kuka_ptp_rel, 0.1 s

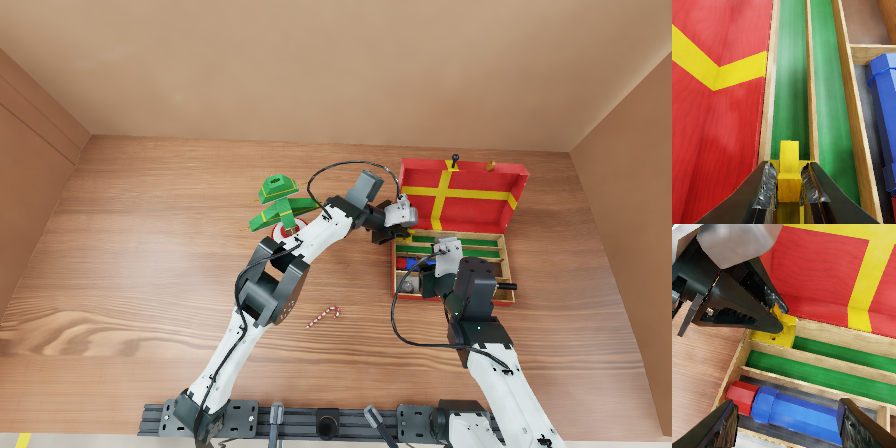R joints 2 65 29 1 -9 -8, 336 -222 131, 80 17 -58, 21 -98 0, 49. L joints -34 149 119 -21 47 41, 441 -187 58, -3 -83 -56, -100 4 0, 9. Camera 54 -19 862, 45 2 -89, 3 -100 -1

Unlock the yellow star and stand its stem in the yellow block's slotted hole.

R: GRIP(50.4)
L: PTP_REL {A1 0.01, A2 -0.15, A3 0.00, A4 -0.04, A5 -0.09, A6 0.00}
L: GRIP(21.7)
